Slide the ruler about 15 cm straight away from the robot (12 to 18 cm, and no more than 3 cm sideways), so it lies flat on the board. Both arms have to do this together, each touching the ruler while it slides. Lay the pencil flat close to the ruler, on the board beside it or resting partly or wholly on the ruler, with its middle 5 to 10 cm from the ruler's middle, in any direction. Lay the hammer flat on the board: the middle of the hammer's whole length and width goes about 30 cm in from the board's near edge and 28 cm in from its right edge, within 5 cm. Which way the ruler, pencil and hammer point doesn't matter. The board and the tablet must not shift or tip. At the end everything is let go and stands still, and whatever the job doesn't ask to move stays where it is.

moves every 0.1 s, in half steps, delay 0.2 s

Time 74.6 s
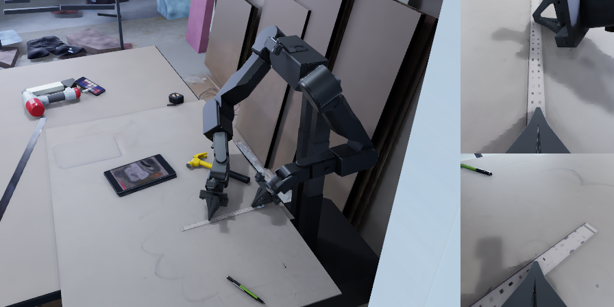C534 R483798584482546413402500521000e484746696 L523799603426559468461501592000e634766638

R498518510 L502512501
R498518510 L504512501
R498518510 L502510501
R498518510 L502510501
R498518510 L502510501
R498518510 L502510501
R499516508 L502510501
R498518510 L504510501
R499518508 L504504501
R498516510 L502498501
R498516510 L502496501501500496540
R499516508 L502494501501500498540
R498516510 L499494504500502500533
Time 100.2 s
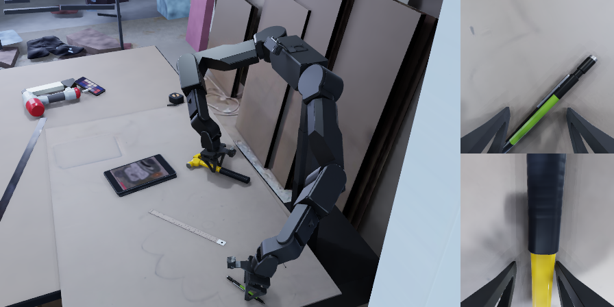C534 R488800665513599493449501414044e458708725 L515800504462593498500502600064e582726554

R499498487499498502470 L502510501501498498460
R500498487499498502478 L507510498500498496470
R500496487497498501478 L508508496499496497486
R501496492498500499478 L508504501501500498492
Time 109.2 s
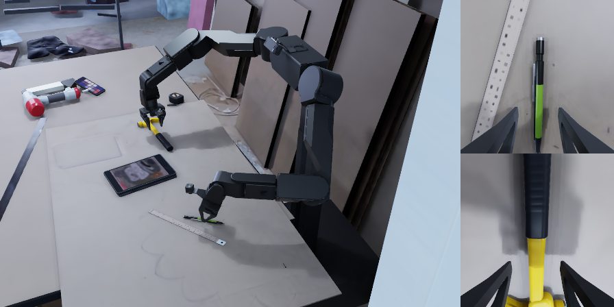C534 R416786733508599490414502449059e461691760 L480790584468594508523499597058e573746566

R507458494 L497446509500502506500e496468477
R503484497 L500476504495504502500
R504498501 L501498513
R506500502 L501498515
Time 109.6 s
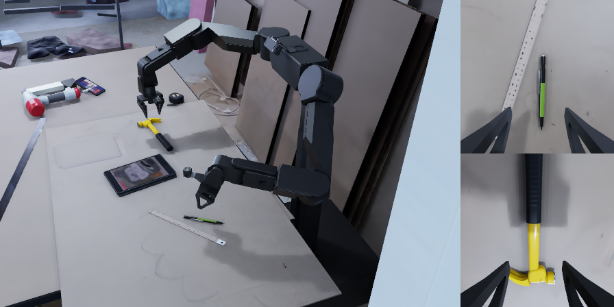C534 R415775733507599489415500448059e462684764 L478777583464593507522501597059e572740562

R506500502 L500498517
R506500502 L498498516
R503500503 L499500515
L500502511
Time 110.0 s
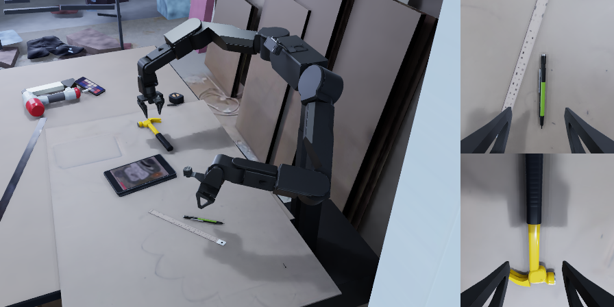C534 R415775733507599489415500448059e463683764 L478777583464593507523501597059e572740562

L500502511
L499502508
L498502506
L499502504
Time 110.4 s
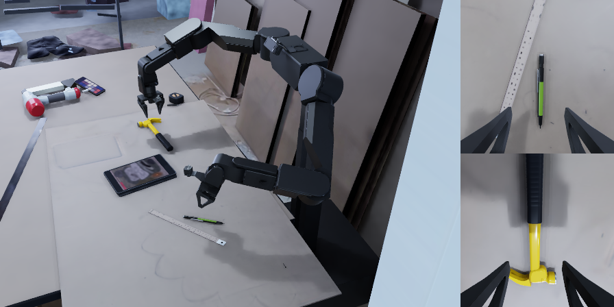C534 R415775733507599489414500448059e463683765 L478777584464593508524501597059e572740562

hold
hold
hold
hold
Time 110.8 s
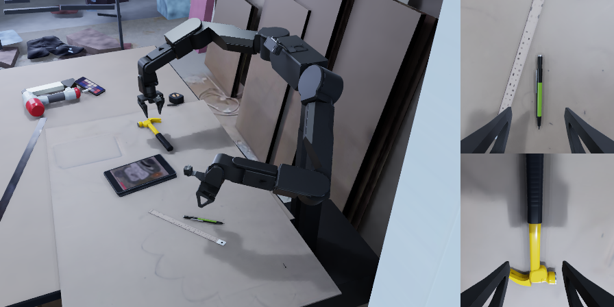C534 R415775733507599489414500448059e463683765 L478777584464593508524501597059e572741562

hold
hold
hold
hold
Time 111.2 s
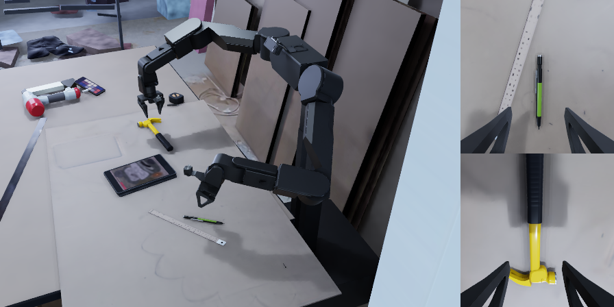C534 R415775733507599489414500448059e463683765 L478777585464593508524501597059e572741562

hold
hold
hold
hold
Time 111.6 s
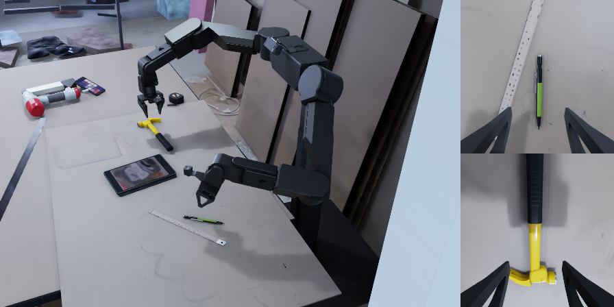C534 R415775733507599489414500448059e463683765 L478777585464593508524501597059e572741562

hold
hold
hold
hold
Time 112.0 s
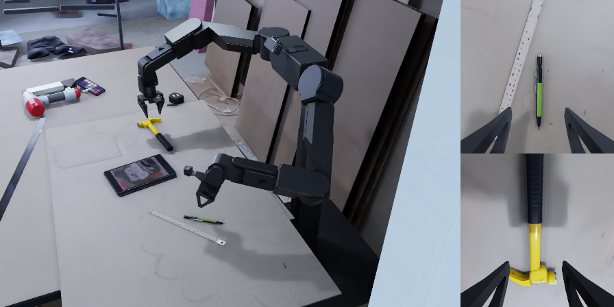C534 R415775733507599489414500448059e463683765 L478777585464593508524501597059e572741562

done
